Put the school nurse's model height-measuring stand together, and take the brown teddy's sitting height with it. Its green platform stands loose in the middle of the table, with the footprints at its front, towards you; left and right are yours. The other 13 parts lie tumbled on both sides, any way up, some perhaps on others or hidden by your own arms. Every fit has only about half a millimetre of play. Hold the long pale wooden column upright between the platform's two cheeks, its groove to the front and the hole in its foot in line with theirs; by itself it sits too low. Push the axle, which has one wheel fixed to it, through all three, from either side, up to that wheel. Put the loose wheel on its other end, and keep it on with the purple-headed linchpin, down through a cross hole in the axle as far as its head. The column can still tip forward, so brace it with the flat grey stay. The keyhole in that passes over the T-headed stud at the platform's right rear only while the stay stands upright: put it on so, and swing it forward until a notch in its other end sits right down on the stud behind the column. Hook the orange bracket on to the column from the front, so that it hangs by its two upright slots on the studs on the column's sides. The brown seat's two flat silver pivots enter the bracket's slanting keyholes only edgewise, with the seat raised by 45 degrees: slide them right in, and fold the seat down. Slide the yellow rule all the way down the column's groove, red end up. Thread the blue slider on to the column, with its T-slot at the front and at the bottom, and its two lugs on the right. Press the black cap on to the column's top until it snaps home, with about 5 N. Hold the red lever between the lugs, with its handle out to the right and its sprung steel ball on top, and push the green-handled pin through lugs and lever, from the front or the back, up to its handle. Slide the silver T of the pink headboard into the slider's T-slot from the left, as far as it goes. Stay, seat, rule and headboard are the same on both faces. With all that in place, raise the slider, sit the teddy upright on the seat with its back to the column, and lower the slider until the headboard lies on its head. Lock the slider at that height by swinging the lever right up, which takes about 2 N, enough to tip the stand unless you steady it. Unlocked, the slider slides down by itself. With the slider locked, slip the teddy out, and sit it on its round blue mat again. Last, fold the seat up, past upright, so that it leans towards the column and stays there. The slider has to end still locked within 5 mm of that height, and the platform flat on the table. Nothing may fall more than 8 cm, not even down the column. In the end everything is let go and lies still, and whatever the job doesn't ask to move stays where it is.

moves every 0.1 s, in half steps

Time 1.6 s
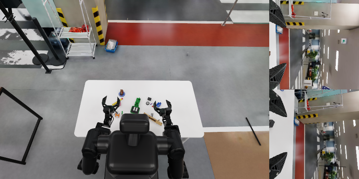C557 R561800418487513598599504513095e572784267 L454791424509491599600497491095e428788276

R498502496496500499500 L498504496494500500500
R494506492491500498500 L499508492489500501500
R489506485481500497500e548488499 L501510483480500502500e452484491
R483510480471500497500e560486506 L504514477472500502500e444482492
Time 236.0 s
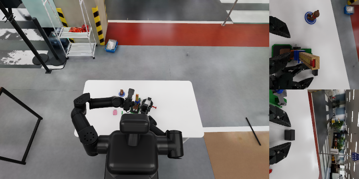C557 R541841437533526591594501465047e567786317 L497818415514585551596501472044e410737360

hold
hold
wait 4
R502508507
R505512512500502500500
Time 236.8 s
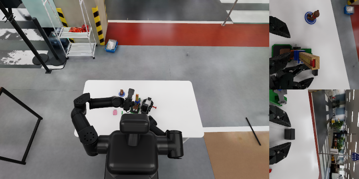C557 R542842437533526590594500465047e566786318 L497818415514585551596501472044e410737360

R503512513
R500510513
R501508511
R499504510e495492522
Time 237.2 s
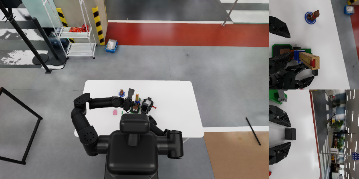C557 R543844439534527590593500464047e564786320 L497818415514585551596501472044e410737360

R501502511e498492524
R501498511
R502502510
R500502506
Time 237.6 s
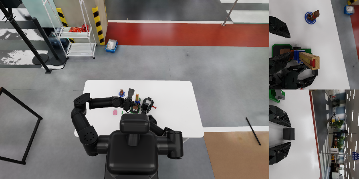C557 R544844441534526590594500465047e564785323 L497818415514585551596501472044e410737360

hold
R494498500502500501460
R494498500502500501460
R494498500500500500461
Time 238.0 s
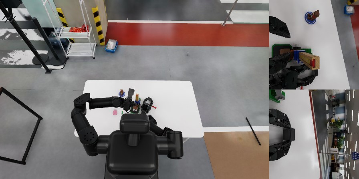C557 R544845441534526590593500464036e563785323 L497818415514585551596501472044e410737360

R497498500500500500464
R499498502500500500464
R500500500500500500464
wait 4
R500490497 L500498500498504496500
R501480496 L500496500497508495500
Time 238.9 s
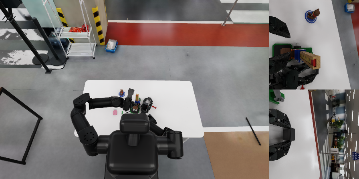C557 R543843441534526590593500464036e565785323 L498818415517585549595499470044e408737360

R504456495503498500490 L494500495492514488500
R502438494504494498490 L493506489489520483500
R500456497503494500490 L486506498493510489500
R497456497506488500490 L487506497493512489500
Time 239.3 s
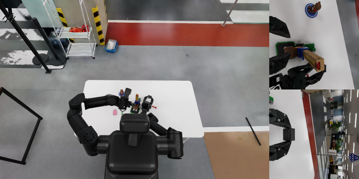C557 R543833441531524592595501468036e573784321 L497819412531586541590487459044e403735357

R491444492510480498490 L490512487489520483500
R497454495508484496490 L481510497492512488500
R496456492508482496490 L484510494491512489500
R490442494511476496490 L490510487487520484500
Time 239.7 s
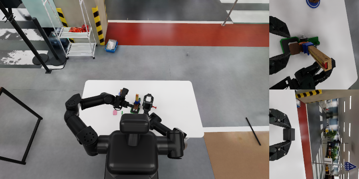C557 R540821440518517597598502481036e583782319 L496821409545584529582473449044e399734355

R497452495508482496490 L484510497492514488500
R497452495508482496490 L487510497493512489500
R491440495509478495490 L490512487489518485500
R500448497508482496490 L485512493491514489500
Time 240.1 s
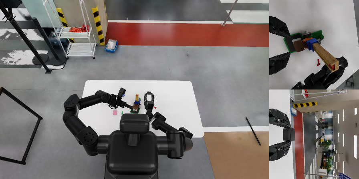C557 R539810440505510599600501495036e593777318 L494823406557581517572462442044e397733353

R495444496509480495490 L485510496492512488500
R492436494511478493490 L492510488490518484500
R497448497509484495490 L488512493491512489500
R495448496509482495490 L493510496494506495500
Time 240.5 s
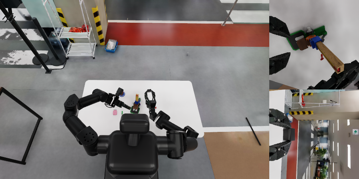C557 R537799439492503600600497508036e602772317 L493824404565576506562452438044e397733353

R492438494511476493490 L497506495495506496500
R498446496508482494490 L495506496497506497500
R500448497508482494490 L497504500
R494438498512476492490e535470493
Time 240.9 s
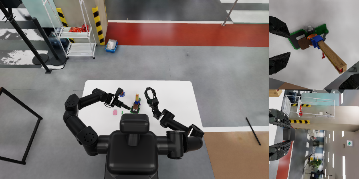C557 R535788438476497597597492524036e609766317 L492825403566575503559450437044e398733354

R500454497513474490490e528474492
R498478493513474490490
R498502493512474486490
R498506496512476486490
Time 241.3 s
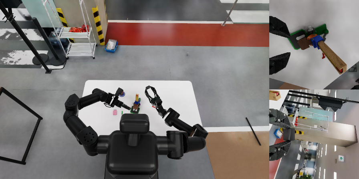C557 R532782437458491590590484540036e612763316 L492825404566575503559450437044e398733354

R498506496512476486490
R495508496512474486490
R497506497512474486490
R497506497510476485490
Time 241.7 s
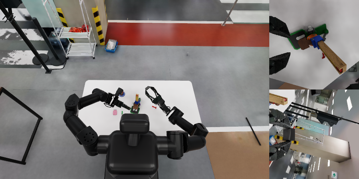C557 R531783435440488579579471555036e613761319 L492825404566575503559450437044e398733354

R493504496511476483490
R490502497511476483490
R491502498511476483490
R491502498511476483490
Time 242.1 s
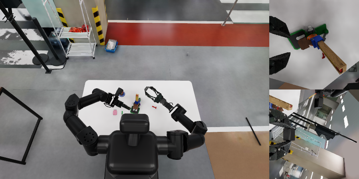C557 R528783434424490564561456566036e611760323 L492825404566575503559450437044e398733354

R493502499513478482490
R491502498511478481490
R491502498510478482490
R491500498511478481490
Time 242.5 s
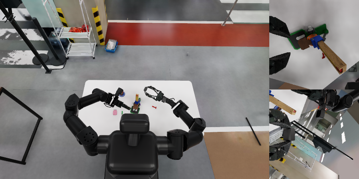C557 R525783432413497549542444571036e609759329 L492825404566575503559450437044e398733354

R491502498510478479490
R491500498510480479490
R491500498512480479490
R491500498511480478490e481492531
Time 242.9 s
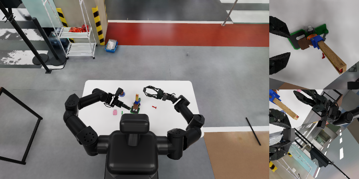C557 R523784431407508535521433571036e606757336 L492825404566575503559450437044e398733354

R493500499511480478490
R492494501511482478490
R492496501511482478490
R491498498509482476490
